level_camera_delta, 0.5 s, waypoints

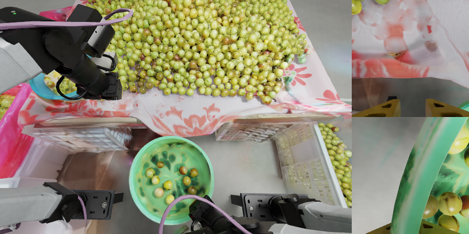R 62 531 -58, -27 94 21, -61 -34 72, 8. L -192 378 248, -1 97 25, 100 1 -1, 18. Camera 923, 0 91 42, 100 1 0

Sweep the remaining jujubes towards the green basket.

R515425509506503492492 L500500500500500500499
